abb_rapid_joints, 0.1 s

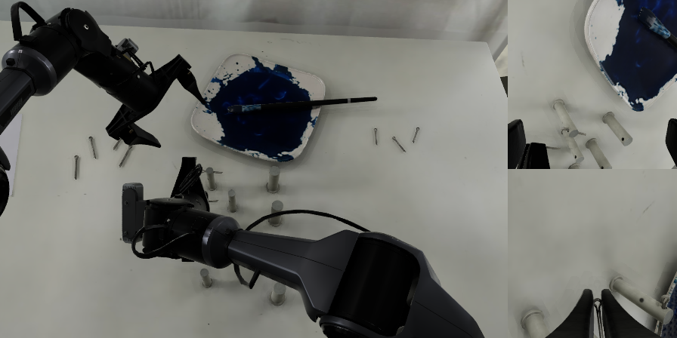R joints 57 130 -97 -38 54 -4, 309 95 47, 54 -3 -84, 84 0 54, 5. L joints -9 118 -93 -35 65 -32, 421 128 140, 8 -49 -87, 54 -71 45, 99. Camera 4 0 716, 49 -1 -87, 2 -100 2
T_ROB_R: MoveAbsJ [56.9,129.9,-96.7,-38.0,54.4,-4.0], vmax, fine, tool0;
T_ROB_R: g_MoveTo 5.3;
T_ROB_L: MoveAbsJ [-9.0,117.8,-93.1,-34.5,65.0,-31.9], vmax, fine, tool0;
T_ROB_L: g_MoveTo 99.3;

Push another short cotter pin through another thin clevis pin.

T_ROB_R: MoveAbsJ [56.9,128.1,-97.6,-38.1,55.3,-4.0], vmax, fine, tool0;
T_ROB_R: g_MoveTo 1.4;
T_ROB_L: g_MoveTo 99.7;
